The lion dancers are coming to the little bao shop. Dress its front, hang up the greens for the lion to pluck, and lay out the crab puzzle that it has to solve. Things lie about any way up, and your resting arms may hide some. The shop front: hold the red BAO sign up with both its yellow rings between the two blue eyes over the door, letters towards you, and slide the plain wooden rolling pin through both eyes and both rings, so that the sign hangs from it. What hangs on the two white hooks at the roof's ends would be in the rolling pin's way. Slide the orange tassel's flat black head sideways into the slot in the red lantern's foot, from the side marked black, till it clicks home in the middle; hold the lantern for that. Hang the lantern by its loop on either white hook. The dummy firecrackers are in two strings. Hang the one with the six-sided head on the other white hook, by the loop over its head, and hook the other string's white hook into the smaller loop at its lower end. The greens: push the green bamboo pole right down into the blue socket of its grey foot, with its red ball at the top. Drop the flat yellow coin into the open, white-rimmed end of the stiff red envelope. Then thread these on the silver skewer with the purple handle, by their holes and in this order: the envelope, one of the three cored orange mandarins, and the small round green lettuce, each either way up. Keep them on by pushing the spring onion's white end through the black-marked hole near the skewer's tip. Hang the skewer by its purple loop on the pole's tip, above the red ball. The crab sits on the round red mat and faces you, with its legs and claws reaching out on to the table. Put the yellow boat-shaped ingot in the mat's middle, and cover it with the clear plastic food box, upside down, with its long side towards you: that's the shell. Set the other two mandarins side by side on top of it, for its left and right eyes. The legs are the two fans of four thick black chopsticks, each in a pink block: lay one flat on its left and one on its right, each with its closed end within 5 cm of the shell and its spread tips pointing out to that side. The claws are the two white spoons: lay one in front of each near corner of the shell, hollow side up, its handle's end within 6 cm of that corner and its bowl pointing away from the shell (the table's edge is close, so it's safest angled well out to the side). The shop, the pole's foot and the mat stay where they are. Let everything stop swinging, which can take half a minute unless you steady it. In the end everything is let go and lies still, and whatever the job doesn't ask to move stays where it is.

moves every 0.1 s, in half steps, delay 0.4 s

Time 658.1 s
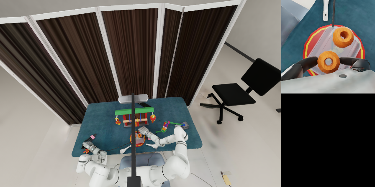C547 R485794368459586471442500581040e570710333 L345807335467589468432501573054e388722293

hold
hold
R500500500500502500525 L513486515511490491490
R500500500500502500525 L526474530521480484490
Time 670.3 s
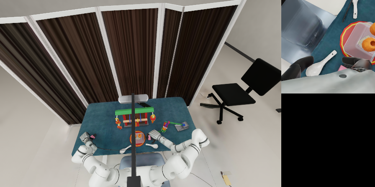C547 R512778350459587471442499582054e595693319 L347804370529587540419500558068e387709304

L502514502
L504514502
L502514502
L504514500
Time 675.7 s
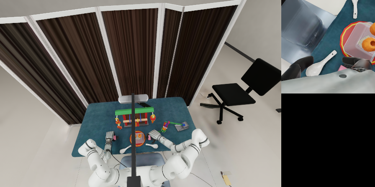C547 R512778350459587471442499582054e595693319 L415803365534594507478500598049e396708315

L560504502503508490490
L568502503503508490490
L538502501500506494490
L532504502500504494490
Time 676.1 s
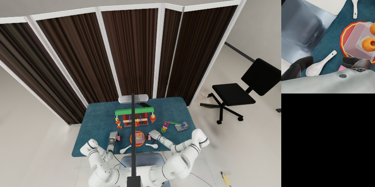C547 R512778350459587471442499582054e595693319 L427804365540591505486501599049e399710316

L530508502502504494490
L536508501503504492490
L528506500500502494490
L516504499
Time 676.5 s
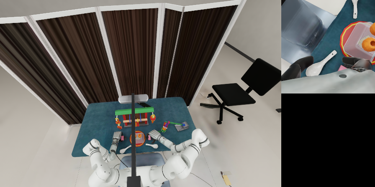C547 R512778350459587471442499582054e595693319 L436805365546589504490501599049e402713317

L508510501
L502514500
L502516498
L502514498
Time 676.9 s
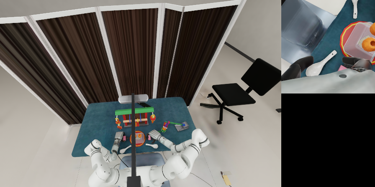C547 R512778350459587471442499582055e595693319 L442806366549587504491500600049e403715317

L502516498
L502516498
L502512496
L502506496
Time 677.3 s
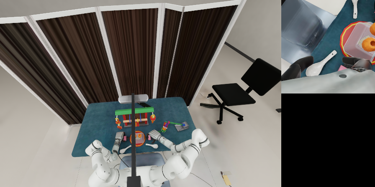C547 R512778350459587471442499582055e595693319 L442808366549587504491500600049e404717317

hold
hold
hold
hold
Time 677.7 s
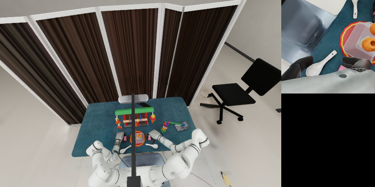C547 R512778350459587471442499582055e596693319 L443810366549587504491500600049e405718316

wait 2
R527512494508508499500 L500500500500500498526
R553522490518516497500 L500500500500500498526
R549524486514516497500 L498500500500500500521
R548514479518520499500 L498500500500500500506
R554508472524524500500
R551502464520524501500 L488472499504500500500
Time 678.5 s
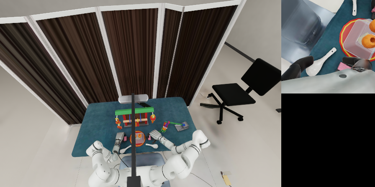C547 R515779350459588477445496583055e597696316 L443810366550587504491500600055e405719316

R539492467518520501500 L478444498506500500500
R532488470516518503500 L470432502508500503500
R528484468514520503500 L460438501514498503500
R526478468516520503500 L452442498522498504500
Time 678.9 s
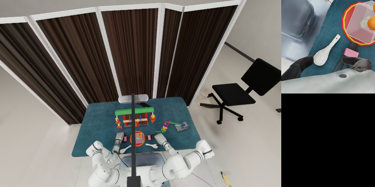C547 R526782346458591497457483589055e602706302 L443809365550587504492500600064e404718316

R524476470514520505500 L448448494524498504500
R524474470514520503500 L450448494522502502500
R524468470514520503500 L450448494522502500500
R520470473512520505500 L450452494520502501500
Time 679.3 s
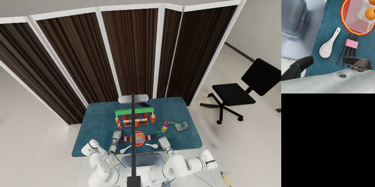C547 R532778340458590513469472591055e604713289 L436797365548587511491492599064e399712315

R513482483508514503500 L468470496514502501500
R505494492 L474476500510502501500
L476476498508504499500
L474474498510502499500
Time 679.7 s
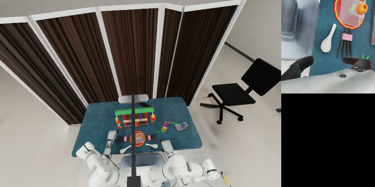C547 R537772334459587528482462591055e603717277 L426787364548584524492477597064e392710311

L480480499508502501500
L484484499506502500500
L486486499
L488488499504502498500
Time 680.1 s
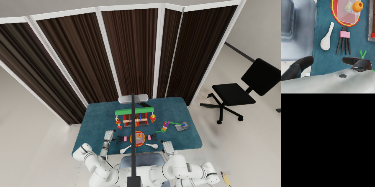C547 R538771333459586532486460590055e602719273 L421782364549582530494470595064e389708308

L490490499
L488490499504500500500
L490490499
L492492499504502500500
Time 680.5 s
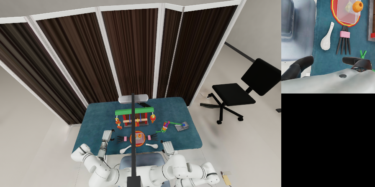C547 R538771333459586532486460590055e602719273 L418779363550581532495466594064e387707306

L496496500
hold
hold
hold
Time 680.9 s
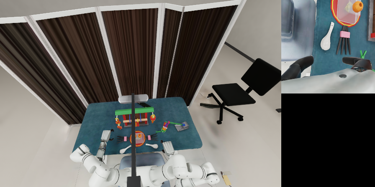C547 R538771332459586532486460590055e602719273 L416777363550580533495464593064e387706305

hold
hold
hold
hold
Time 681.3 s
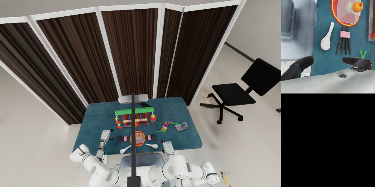C547 R538771332459586532486460591055e602719273 L415777363550580534496463593064e386706305

hold
hold
hold
hold
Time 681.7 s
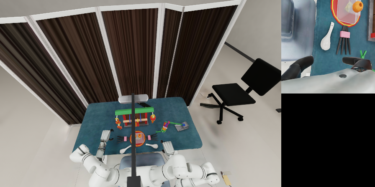C547 R538771332459586532486460591055e602719273 L415777363550580534496463593064e386706305

hold
hold
hold
hold
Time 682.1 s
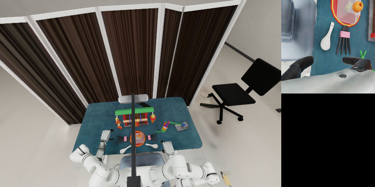C547 R538771332459586532486460591055e602719273 L416777363550580534496463593064e386706305

done
